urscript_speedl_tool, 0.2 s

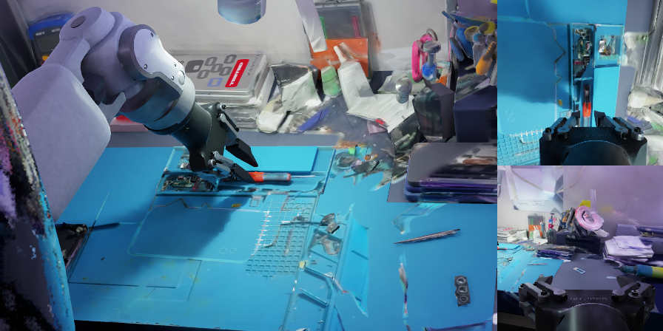R 153 738 516, 8 27 96, 100 -1 -8, 102. L -195 829 910, 32 91 26, 22 -34 91, 23. Camera 852, -16 66 73, 97 23 0

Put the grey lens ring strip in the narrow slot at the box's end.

speedl(in_tool([0.000, 0.000, 0.000, 0.00, 0.00, 0.00]), a=5) # right
rq_move(0) # right
speedl(in_tool([-0.061, -0.028, -0.074, -0.09, 0.11, 0.47]), a=5) # left
rq_move(199) # left
